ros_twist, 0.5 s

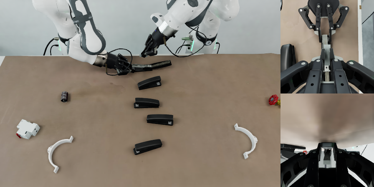R 254 -40 16, -7 84 -53, -100 -8 0, 29. L 244 20 112, 3 -54 -84, -100 -4 0, 11. Camera 1038 -34 891, -58 3 -81, 3 100 2

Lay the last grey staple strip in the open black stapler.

right_twist: {linear: {x: 0.000, y: 0.000, z: 0.000}, angular: {x: 0.00, y: 0.00, z: 0.00}}
right_gripper: {position: 0.000}
left_twist: {linear: {x: 0.000, y: -0.003, z: -0.056}, angular: {x: -0.02, y: 0.00, z: 0.02}}
left_gripper: {position: 0.000}
